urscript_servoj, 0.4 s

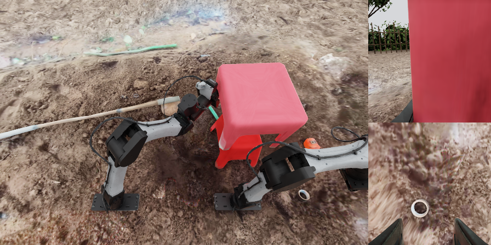R joints -82 93 93 -71 10 11, 23 -621 606, -12 -35 -93, -99 9 10, 46. L joints -49 116 80 51 -5 2, 404 -185 715, 69 -67 26, -69 -72 -2, 15. Camera -170 -36 1296, 55 0 -84, 0 -100 0
servoj([-1.4237, 1.6149, 1.6160, -1.2347, 0.1708, 0.1876]) # right
rq_move(136) # right
servoj([-0.8625, 2.0319, 1.4039, 0.8920, -0.0921, 0.0399]) # left
rq_move(215) # left

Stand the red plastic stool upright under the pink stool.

rq_move(135) # right
servoj([-0.8654, 2.0420, 1.3948, 0.8920, -0.0910, 0.0510]) # left
rq_move(255) # left
